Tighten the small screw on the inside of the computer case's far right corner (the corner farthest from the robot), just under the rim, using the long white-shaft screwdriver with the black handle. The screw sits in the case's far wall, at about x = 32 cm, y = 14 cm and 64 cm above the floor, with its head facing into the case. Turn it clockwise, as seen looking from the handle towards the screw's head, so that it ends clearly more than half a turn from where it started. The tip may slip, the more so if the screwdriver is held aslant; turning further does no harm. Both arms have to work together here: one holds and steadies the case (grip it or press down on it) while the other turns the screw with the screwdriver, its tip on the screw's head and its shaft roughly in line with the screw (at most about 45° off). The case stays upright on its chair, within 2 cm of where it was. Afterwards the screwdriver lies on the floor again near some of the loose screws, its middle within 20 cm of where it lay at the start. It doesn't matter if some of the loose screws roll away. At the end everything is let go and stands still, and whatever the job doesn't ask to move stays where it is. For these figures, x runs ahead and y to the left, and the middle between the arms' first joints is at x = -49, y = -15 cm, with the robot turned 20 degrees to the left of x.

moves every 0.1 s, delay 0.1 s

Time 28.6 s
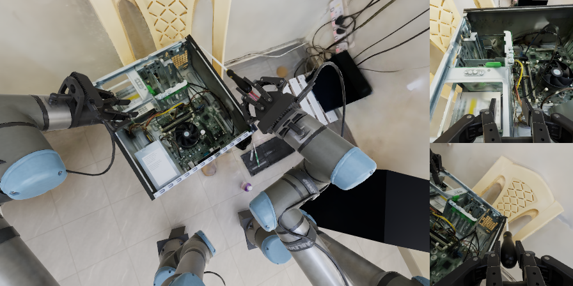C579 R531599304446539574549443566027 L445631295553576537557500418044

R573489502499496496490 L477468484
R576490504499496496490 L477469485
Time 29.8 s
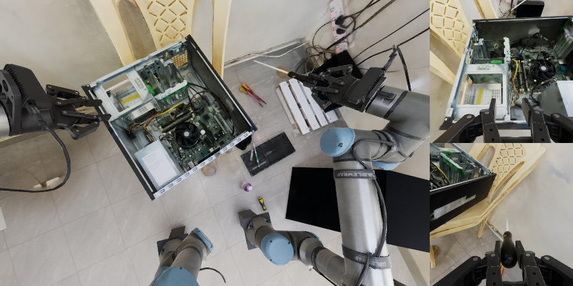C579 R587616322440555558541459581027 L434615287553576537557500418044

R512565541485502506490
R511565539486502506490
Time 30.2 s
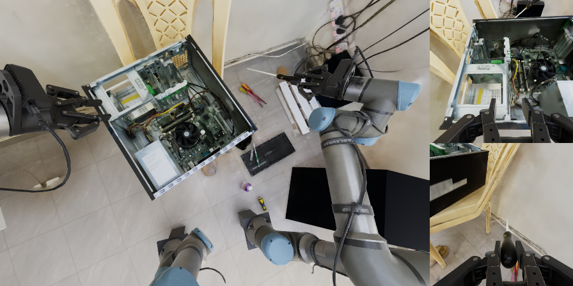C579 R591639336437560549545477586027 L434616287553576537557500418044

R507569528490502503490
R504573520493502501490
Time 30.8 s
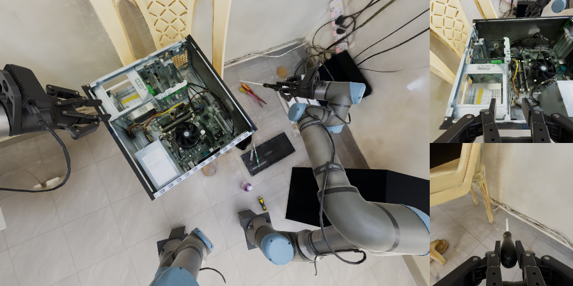C579 R593678348437565542548491587027 L434616287553576537557500418044

R501578512495501500490
R500578513496501499490
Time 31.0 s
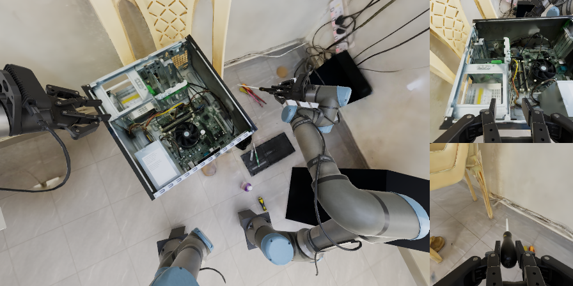C579 R593692350437566541549493587027 L434616287553576537557500418044

R501577513496501500490
R501577513496501499490
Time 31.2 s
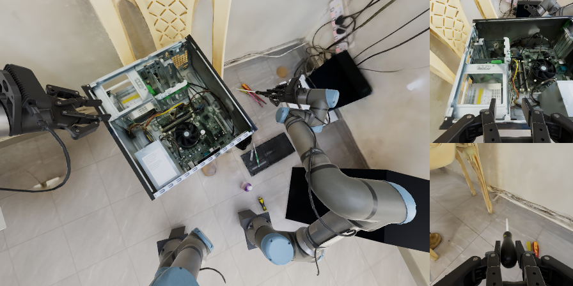C579 R593706352438567539549495587027 L434616287553576537557500418044

R501576513496501500490
R501570512497501499490
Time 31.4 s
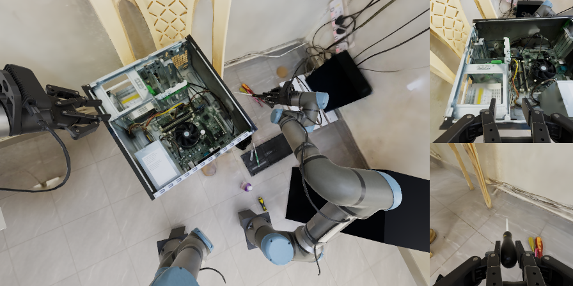C579 R594720355438569538550497587027 L434616287553576537557500418044

R500563510497500500490
R500544507
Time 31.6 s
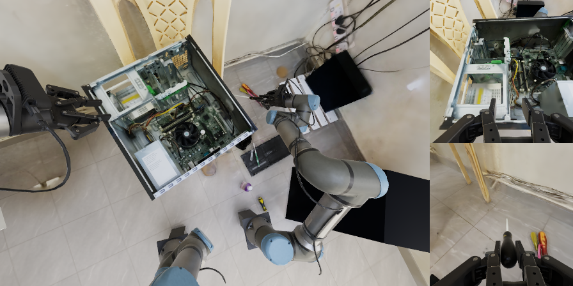C579 R594732357438570537550498587027 L434616287553576537557500418044

R500531505
R500513503
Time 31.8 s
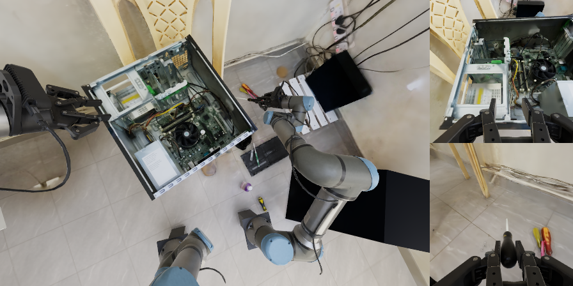C579 R594740358438570536550500587027 L434616287553576537557500418044

R500506502
hold
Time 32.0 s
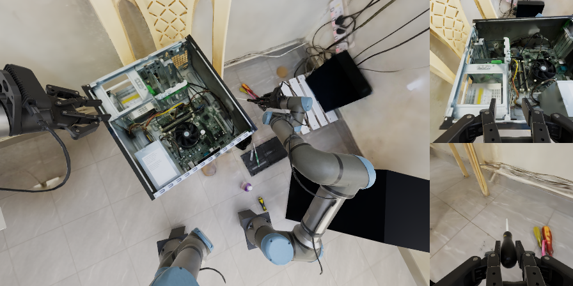C579 R594743358438570536550500587027 L434616287553576537557500418044

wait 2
R502508499499500499490
R503515498
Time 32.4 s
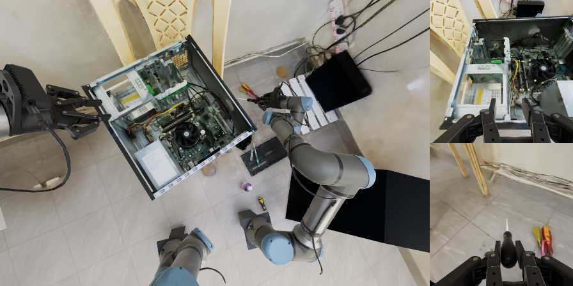C579 R594743358438570536550500587027 L434616287553576537557500418044

R506524497
R506526496
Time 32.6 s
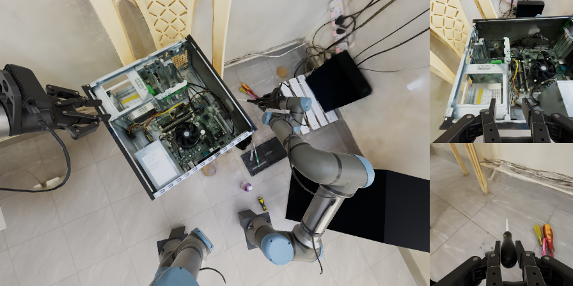C579 R594746358439571535550500587027 L434616287553576537557500418044

R512527494500501499490
R516526491499501498490
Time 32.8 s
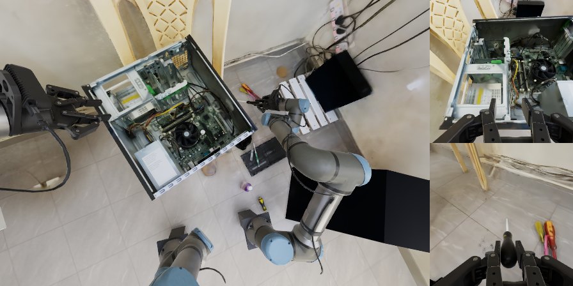C579 R595750357439571535550500587027 L434616287553576537557500418044

R523530487497501496490
R525534485496500494490
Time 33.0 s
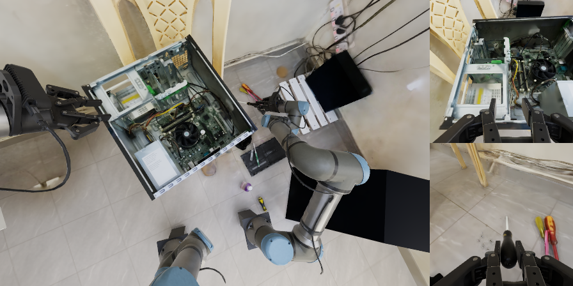C579 R598755356440572535550500586027 L434616287553576537557500418044

R526539484495500493490
R526541484495500493490
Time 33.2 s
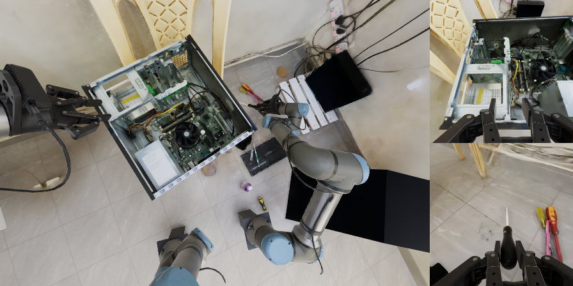C579 R602761353443575533550500587027 L434616287553576537557500418044

R523543486495500493490
R521543489496500493490
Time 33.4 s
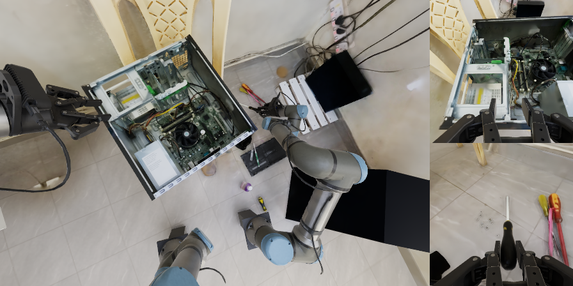C579 R607768351446578531550500587027 L434616287553576537557500418044

R516541491497500493490
R514538492497501494490
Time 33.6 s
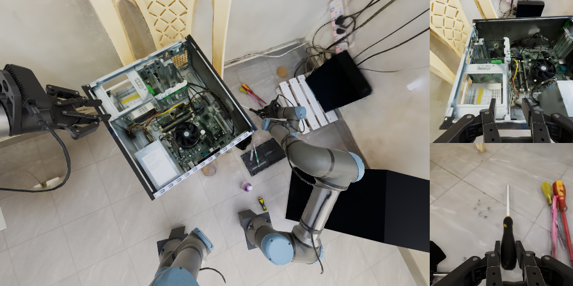C579 R610776349450581529550500587027 L434616287553576537557500418044

R510531495497500495490
R507527497497500496490
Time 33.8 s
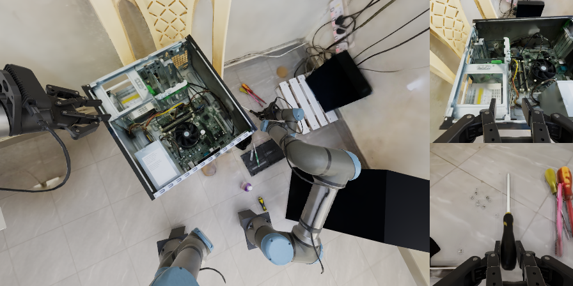C579 R612782348453584528550500587027 L434616287553576537557500418044

R504521498498500497490
R503518497498500497490
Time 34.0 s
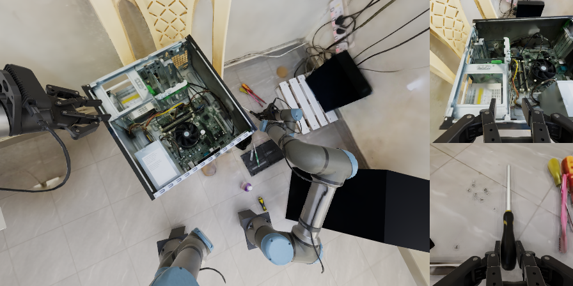C579 R613787347455585526550500587027 L434616287553576537557500418044

R502511499
R501508499
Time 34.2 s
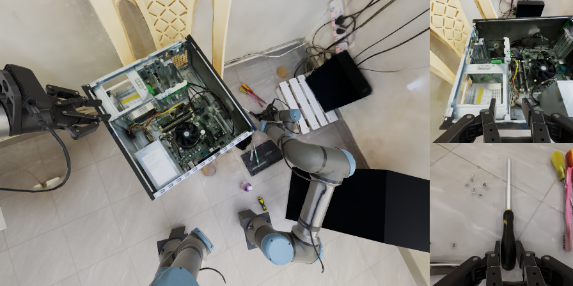C579 R614790347456586525550500587027 L434616287553576537557500418044

R500504499
R500502499
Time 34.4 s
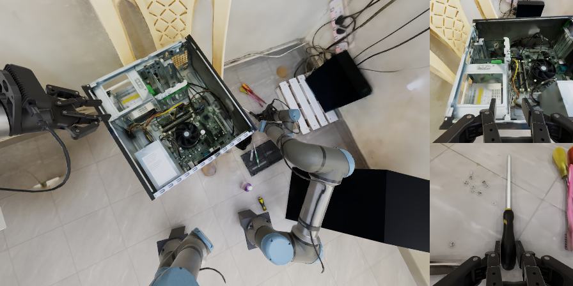C579 R614791347456586525550500587027 L434616287553576537557500418044

hold
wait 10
R501501499500501500515
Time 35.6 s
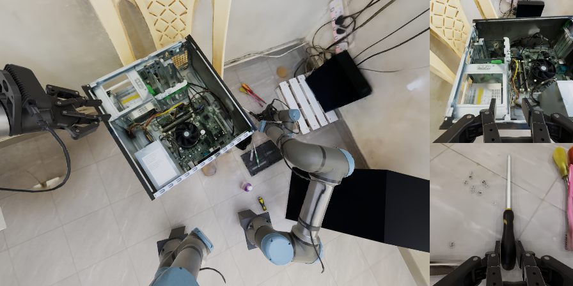C579 R614791347456586525550500587027 L434616287553576537557500418044

R501501499500501500515
R500501499500500500515
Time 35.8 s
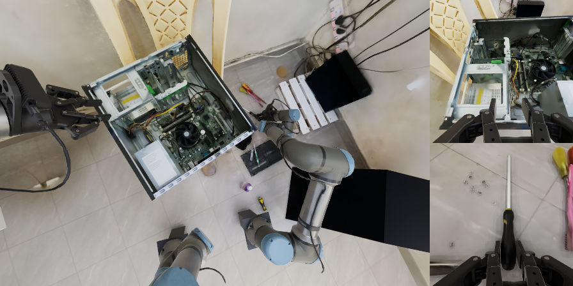C579 R614791347456586525550500587030 L434616287553576537557500418044

R500501500500500500509
hold
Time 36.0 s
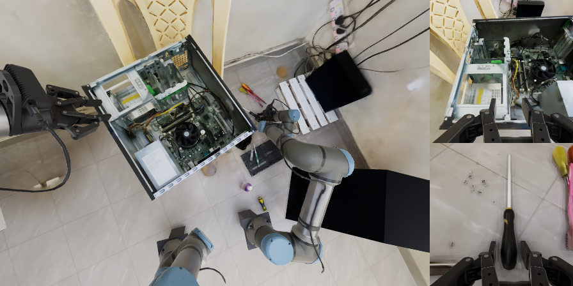C579 R614791347456586525550500587042 L434616287553576537557500418044

hold
hold
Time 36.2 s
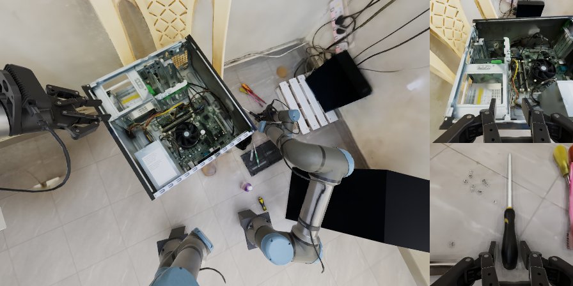C579 R614791346456586525550500586042 L434616287553576537557500418044

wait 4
R501496500
R501493499
R505483497
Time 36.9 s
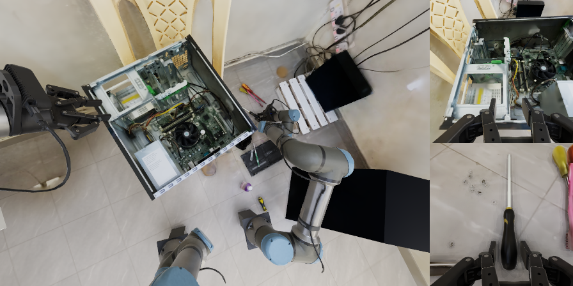C579 R614791347457586525550500586042 L434616287553576537557500418044

R509475494
R516463490
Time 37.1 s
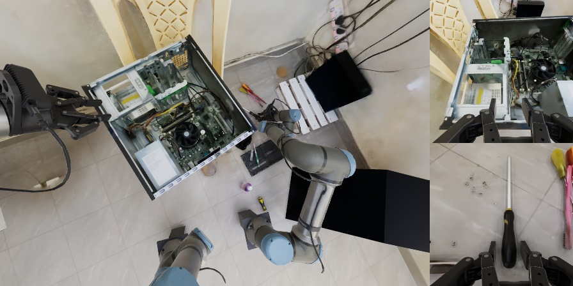C579 R614788346457586525550500586042 L434616287553576537557500418044

R520457488
R524455487
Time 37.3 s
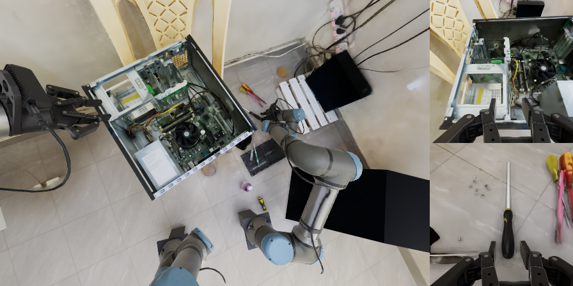C579 R617781344457586525550500586042 L434616287553576537557500418044

R523458487
R517469489
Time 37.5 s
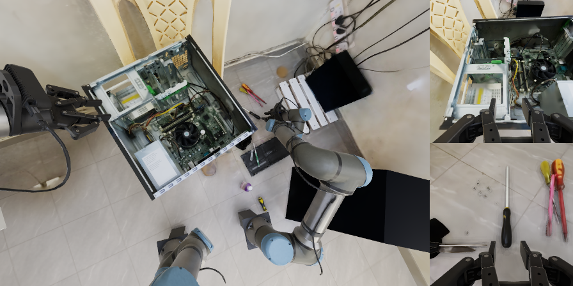C579 R621774342457586525550500586042 L434616287553576537557500418044

R512478492
R506490496
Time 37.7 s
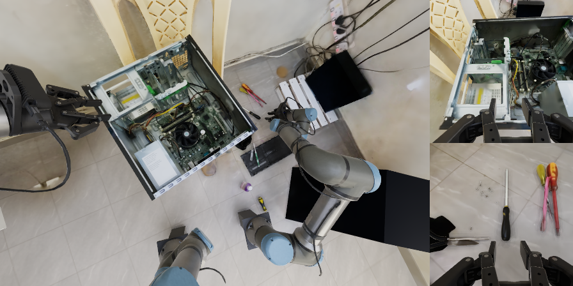C579 R624768341457586525550500586042 L434616287553576537557500418044

R503495498
hold
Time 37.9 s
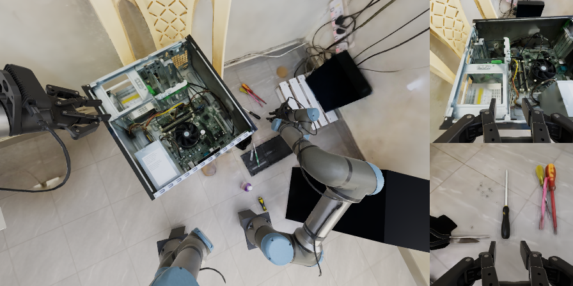C579 R625767340457586525550500586042 L434616287553576537557500418044

hold
hold
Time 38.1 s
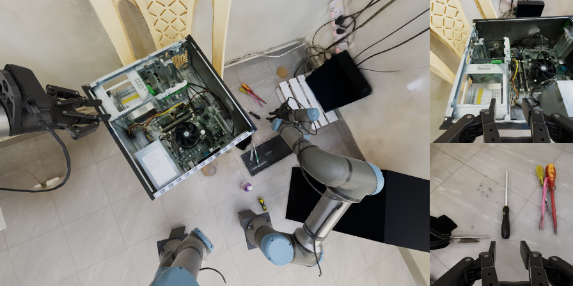C579 R625766340457586525550500586042 L434616287553576537557500418044

hold
hold
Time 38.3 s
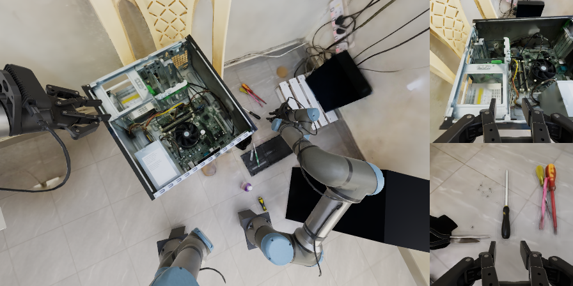C579 R625766340457586525550500586042 L434616287553576537557500418044

hold
hold
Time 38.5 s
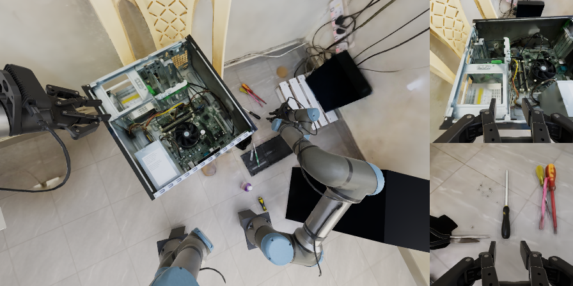C579 R625766340457586525550500586042 L434616287553576537557500418044

hold
hold
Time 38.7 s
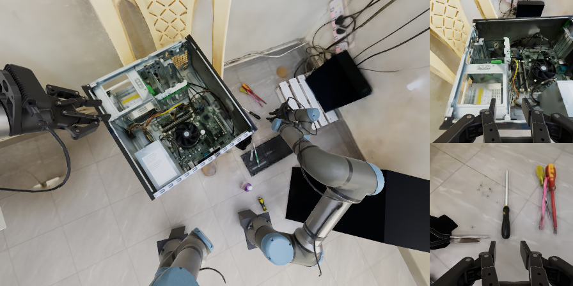C579 R625766340456586525550500586042 L434616287553576537557500418044

hold
hold
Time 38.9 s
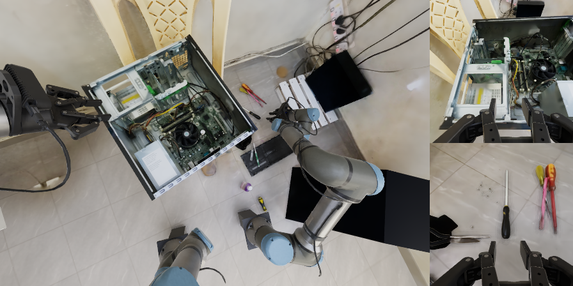C579 R625766340456586525550500586042 L434616287553576537557500418044

hold
hold
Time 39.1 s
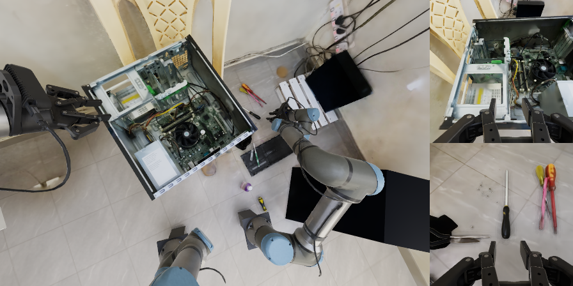C579 R625766340456586525550500586042 L434616287553576537557500418044

done
